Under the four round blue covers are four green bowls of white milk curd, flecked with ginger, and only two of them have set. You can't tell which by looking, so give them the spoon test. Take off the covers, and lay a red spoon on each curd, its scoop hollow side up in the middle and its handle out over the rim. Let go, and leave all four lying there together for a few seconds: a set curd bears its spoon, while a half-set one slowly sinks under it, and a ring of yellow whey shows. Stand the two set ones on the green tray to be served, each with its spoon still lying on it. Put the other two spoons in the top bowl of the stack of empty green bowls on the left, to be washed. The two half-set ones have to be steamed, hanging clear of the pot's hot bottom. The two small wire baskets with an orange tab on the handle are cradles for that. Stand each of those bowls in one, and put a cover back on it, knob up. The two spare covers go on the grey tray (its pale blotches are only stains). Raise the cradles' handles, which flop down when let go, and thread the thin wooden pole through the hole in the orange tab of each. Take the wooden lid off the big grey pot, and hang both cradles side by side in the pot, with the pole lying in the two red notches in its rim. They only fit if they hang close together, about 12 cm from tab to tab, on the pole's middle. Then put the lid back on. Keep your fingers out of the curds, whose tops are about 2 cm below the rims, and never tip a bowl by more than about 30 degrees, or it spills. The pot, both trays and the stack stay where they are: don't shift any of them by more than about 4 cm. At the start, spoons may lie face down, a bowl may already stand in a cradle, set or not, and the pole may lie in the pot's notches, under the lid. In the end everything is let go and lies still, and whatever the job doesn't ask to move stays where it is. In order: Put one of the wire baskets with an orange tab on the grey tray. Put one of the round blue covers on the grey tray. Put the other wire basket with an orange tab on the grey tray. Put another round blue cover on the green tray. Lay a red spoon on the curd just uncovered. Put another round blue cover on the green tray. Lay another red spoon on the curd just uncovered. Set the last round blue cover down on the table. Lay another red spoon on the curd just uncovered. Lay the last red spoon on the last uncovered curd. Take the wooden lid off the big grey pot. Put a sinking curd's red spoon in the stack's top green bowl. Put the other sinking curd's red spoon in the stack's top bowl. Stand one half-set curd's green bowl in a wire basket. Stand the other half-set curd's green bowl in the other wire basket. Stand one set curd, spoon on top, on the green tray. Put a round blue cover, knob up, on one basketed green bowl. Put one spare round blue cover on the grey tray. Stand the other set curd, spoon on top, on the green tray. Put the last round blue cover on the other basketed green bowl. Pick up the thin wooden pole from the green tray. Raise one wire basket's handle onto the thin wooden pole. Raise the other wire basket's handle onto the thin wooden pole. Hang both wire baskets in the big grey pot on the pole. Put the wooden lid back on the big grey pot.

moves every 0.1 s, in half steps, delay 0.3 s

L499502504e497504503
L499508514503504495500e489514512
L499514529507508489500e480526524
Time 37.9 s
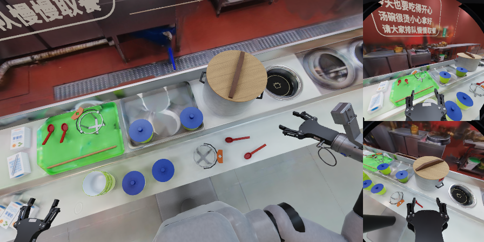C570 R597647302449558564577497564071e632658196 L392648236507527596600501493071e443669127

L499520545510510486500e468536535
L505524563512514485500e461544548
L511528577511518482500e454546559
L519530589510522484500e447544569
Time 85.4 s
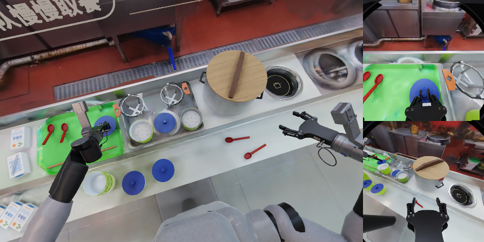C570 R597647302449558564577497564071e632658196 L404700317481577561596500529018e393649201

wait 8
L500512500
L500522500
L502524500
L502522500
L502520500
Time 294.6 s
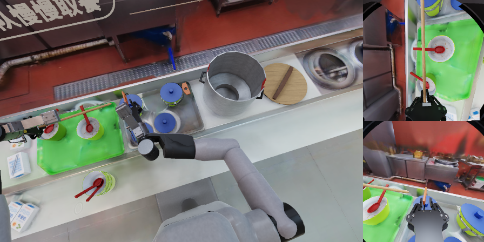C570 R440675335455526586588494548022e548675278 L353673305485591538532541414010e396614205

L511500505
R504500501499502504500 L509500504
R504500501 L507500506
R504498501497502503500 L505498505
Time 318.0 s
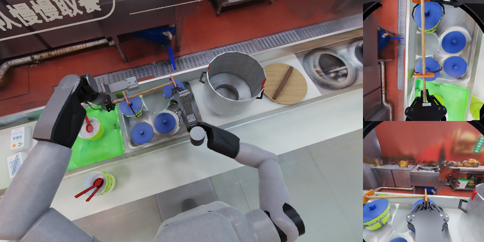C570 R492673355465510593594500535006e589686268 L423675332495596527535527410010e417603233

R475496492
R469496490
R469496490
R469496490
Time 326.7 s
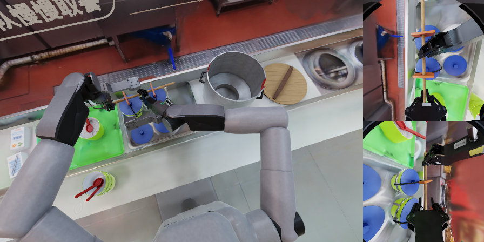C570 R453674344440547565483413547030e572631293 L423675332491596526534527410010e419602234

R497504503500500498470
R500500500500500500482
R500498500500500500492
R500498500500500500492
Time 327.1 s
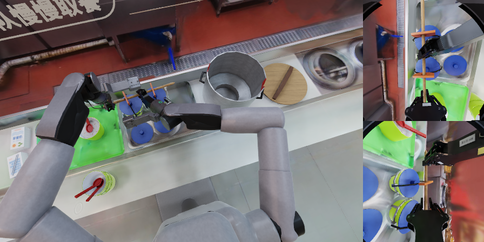C570 R451675346440547565483413547014e570631293 L423675332491596526534527410010e419602234

R500500500500500500492
L500500500500500498522
L500500500500500498522
L500500500500500500518
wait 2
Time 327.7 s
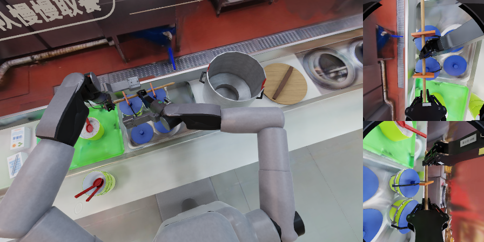C570 R451675346440547565483413547009e570631293 L423674332491596526534527410020e419602234

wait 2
L496492499
L495484497
L492476498
R500492500 L491472496
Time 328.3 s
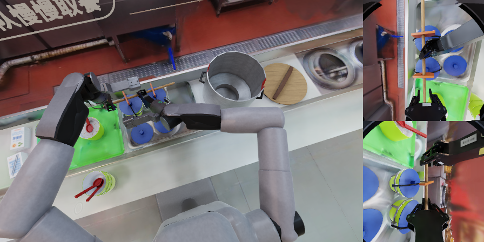C570 R451675346440547565483413547009e570631293 L423674332491596525534527410030e419601234

R500486500 L489470495
R500480502 L489468495
R500478502 L489470495
R500468502 L489470495
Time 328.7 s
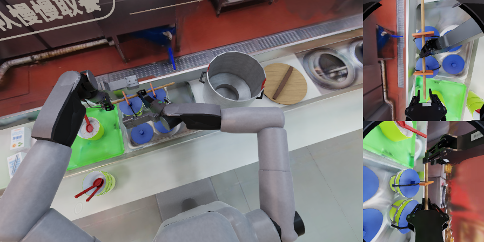C570 R451675346440547565483414547009e570631293 L422671331491596525534526410030e419600233

R499458504 L489470495
R497462503 L490480498
R499474504 L494490500
R499484504 L496498501
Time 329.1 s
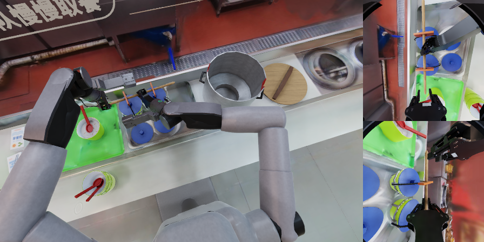C570 R452673345441549564482414548009e570629293 L421665330491596525533526410030e419598232

R499486504 L498498501
R499486504
R499486504
R499486504
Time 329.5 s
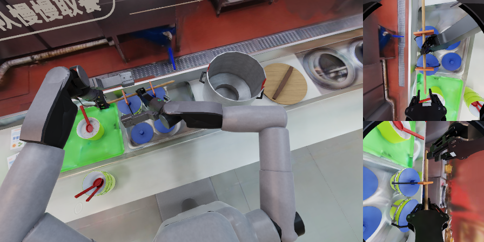C570 R451671345441548564482414548009e570628293 L420664329491596525534527410030e419597231

R501486504
R501490502
R500496502
hold
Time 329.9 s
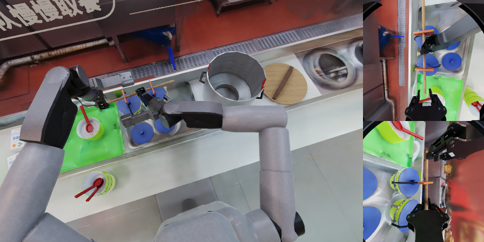C570 R451670346440548565482414547009e570628293 L420664329491596525534527410030e419597231

hold
hold
hold
hold
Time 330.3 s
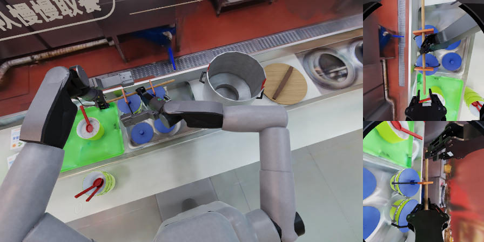C570 R451670346440548565483414547009e570628293 L420664330491596526534527410030e419597231

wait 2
L499500498500500498500e497502497
L494500492501496490500e484506490
L488500483503494480500e469512478
L484500475505492472500e454520463
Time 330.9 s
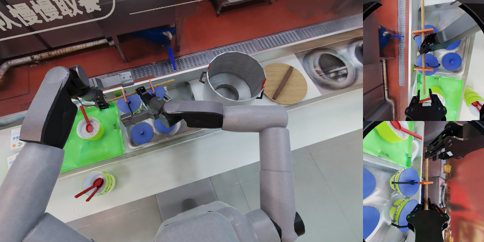C570 R451669346440547565483413547009e570628293 L420664329491596526534527410030e418598231

L477498469506488467500e444528453
L474492465510486459500e439536441
L466486456512484453500e434542428
L456476452516482453500e435550415
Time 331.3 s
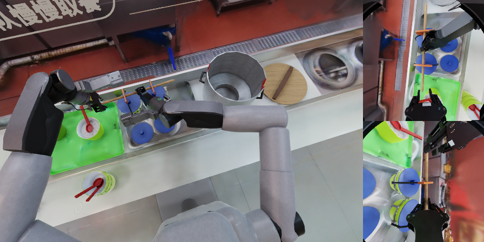C570 R451669346440547565483413547009e570628293 L417663326504596528542524412030e412600225

L452468445519482451500e440558404
L447460439523480450500e448562396
L439452433525478451500e458566390
L430448427528478455500e469568387
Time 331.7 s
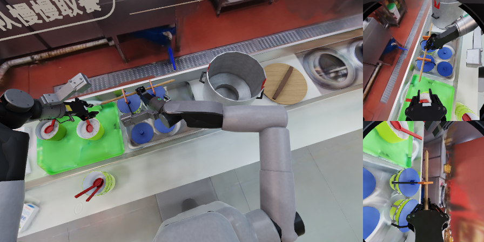C570 R451669346440547565483413547009e570628293 L410659317530587539558516420030e400609210

L427444420529478460500e481568386
L427446413528478462500e495566387
L430446410529478466500e506562394
L432452409528478472500e515558401
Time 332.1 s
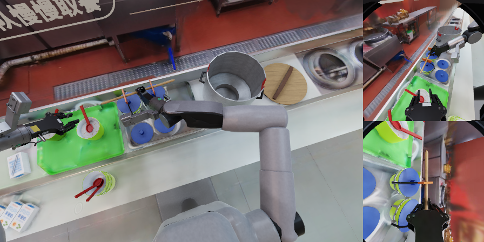C570 R451669346440547565483413547009e570628293 L397649303548565559573508432030e392622189

L440458413524480477500e521550410
L448466421521482483500e523542425
L459472432518484486500e523536440
L472476448515488489500e520526455
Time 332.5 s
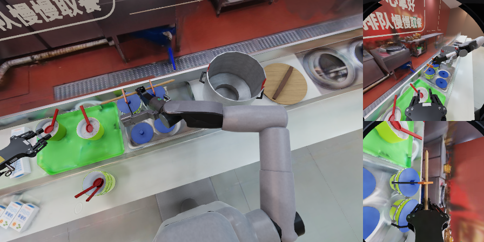C570 R451669346440547565483413547009e570628293 L384639286550540577583502445030e393633169

L483484469508494494500e513514474
L495494488e504504491
hold
hold
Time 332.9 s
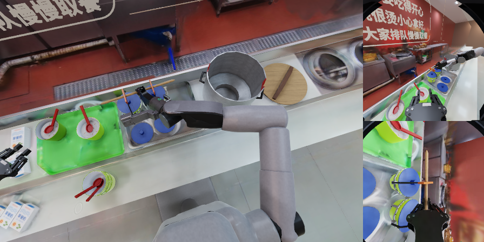C570 R451669346440547565483413547009e570628293 L376634274545526585588500453030e397640158

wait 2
R507478506500502500492e504488499
R527420517500506498492e517456492
R551346525502512499492e532418481
R567286519506514501492e545394468
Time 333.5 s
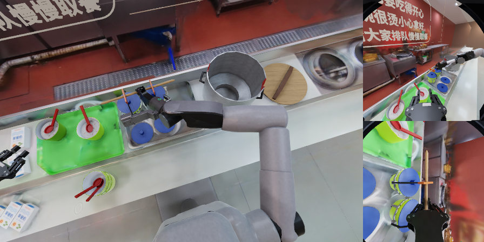C570 R451669346440547565483414547009e571626292 L376633273545526585588500453030e397640157

R573274498505512503492e550392459
R569304480503510505492e546410456
R549368477503506505492e533442467
R522440487e517474484
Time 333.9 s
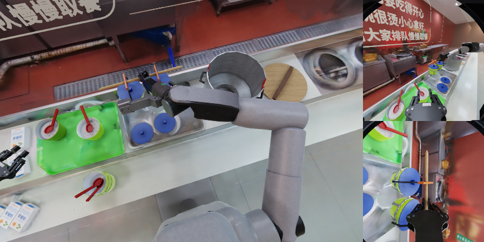C570 R461641348446549568484414549009e576613289 L376634273545526585588500453030e397640157

R507490496
R504506501
R506504501
R506504501
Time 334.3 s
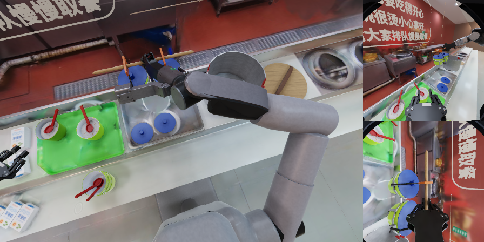C570 R468619345447546571488413548009e581603284 L376634273545526585588500453030e397640157

R506504501
R506504501
R506504501
R504502501
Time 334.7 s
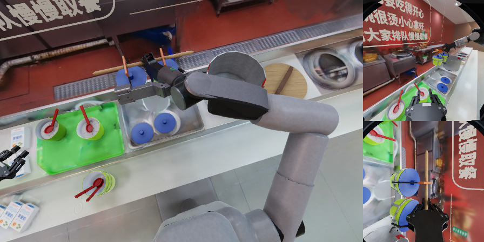C570 R468619345447546571488413548009e581603284 L376633273545526585588500453030e397640157

hold
hold
hold
R512500503500502500492
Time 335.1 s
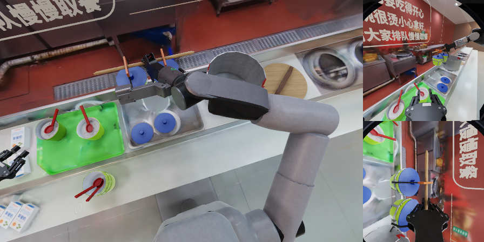C570 R469619345447547571488413548009e582603284 L376633273545526585588500453030e397640157

R523500506500504500492
R529500507500506500492
R519500505
R519500505500504500492
